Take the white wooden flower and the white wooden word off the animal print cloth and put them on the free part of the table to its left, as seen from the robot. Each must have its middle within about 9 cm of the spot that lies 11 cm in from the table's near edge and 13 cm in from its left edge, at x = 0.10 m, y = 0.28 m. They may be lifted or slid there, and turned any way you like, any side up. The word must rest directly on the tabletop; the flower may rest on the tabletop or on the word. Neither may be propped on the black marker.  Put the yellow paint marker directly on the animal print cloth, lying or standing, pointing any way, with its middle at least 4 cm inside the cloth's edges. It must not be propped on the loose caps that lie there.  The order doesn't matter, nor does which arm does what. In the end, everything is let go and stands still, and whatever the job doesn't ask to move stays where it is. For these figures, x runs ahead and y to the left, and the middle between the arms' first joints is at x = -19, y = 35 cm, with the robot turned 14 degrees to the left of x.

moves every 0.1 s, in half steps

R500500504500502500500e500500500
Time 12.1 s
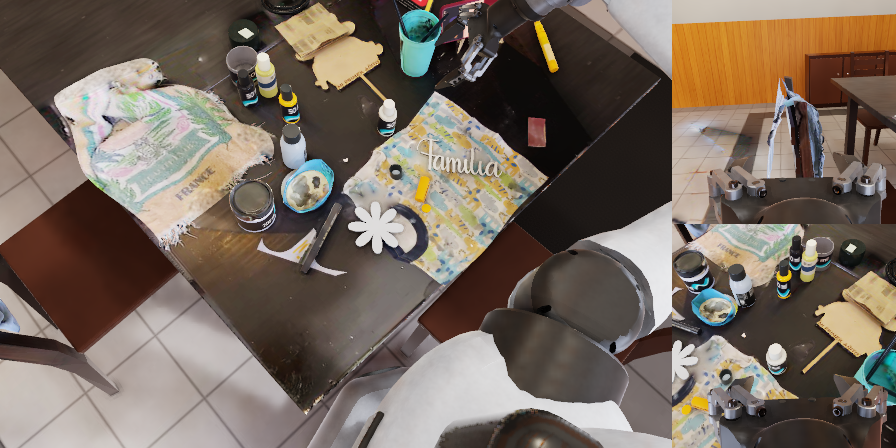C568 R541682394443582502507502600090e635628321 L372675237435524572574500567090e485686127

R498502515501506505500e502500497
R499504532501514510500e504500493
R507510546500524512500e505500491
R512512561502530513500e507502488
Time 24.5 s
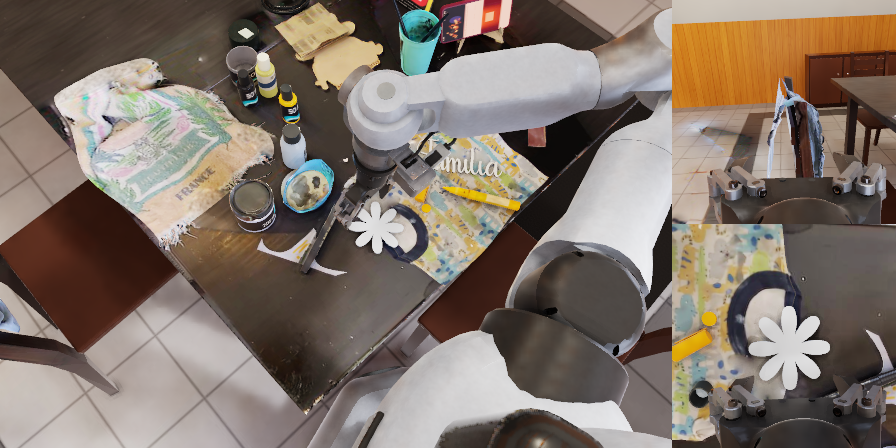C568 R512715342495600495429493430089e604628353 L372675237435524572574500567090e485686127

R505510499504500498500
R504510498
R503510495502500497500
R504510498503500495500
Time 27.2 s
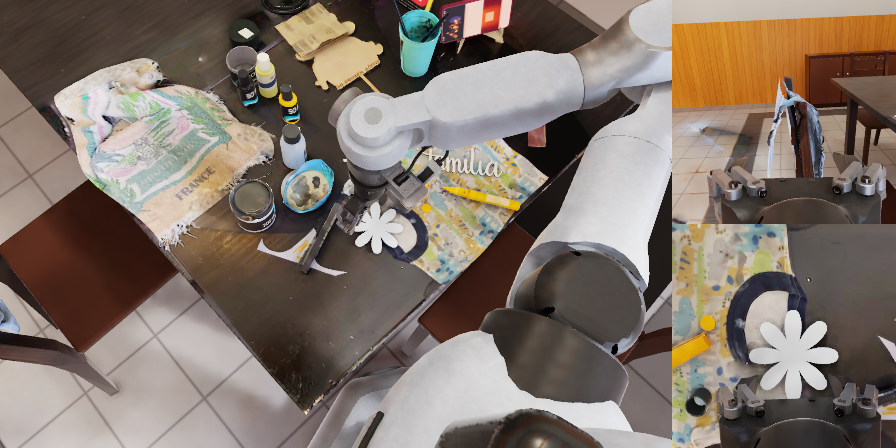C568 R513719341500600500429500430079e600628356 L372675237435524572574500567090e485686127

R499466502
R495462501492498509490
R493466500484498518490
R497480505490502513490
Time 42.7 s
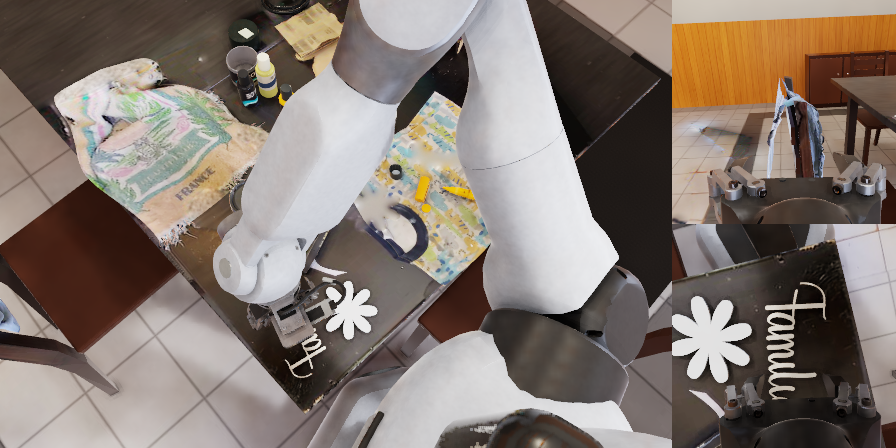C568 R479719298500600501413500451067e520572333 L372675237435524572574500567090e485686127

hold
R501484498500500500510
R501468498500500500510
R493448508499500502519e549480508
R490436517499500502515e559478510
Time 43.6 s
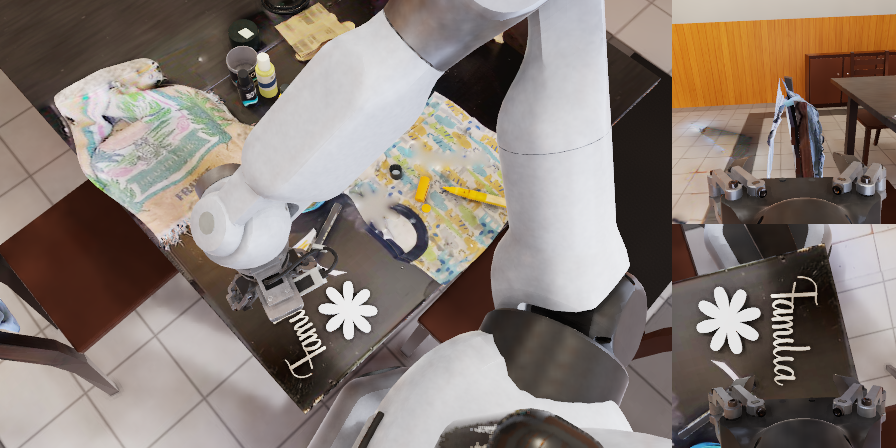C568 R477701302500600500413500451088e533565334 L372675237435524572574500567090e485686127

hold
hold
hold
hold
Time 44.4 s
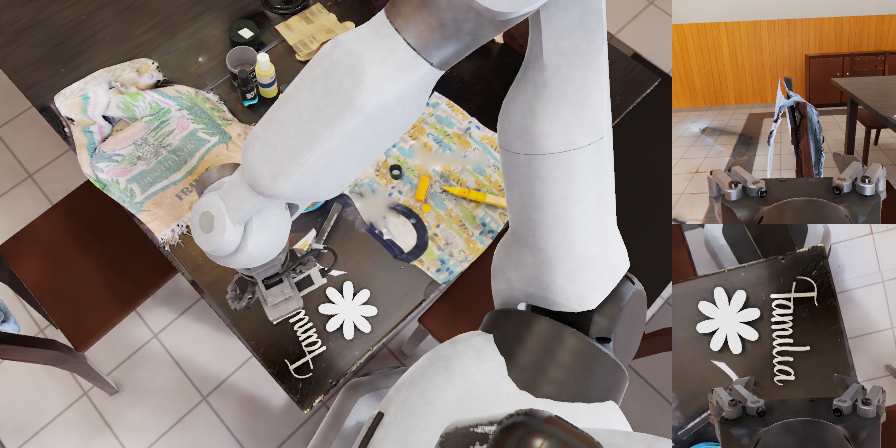C568 R477701302500600500413500451088e534565334 L372675237435524572574500567090e485686127

hold
hold
hold
hold
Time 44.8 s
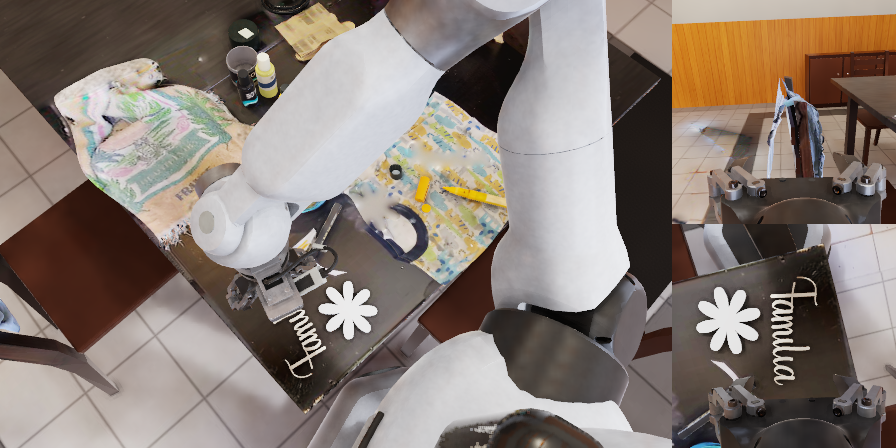C568 R477701302500600500413500451088e534565334 L372675237435524572574500567090e485686127

done
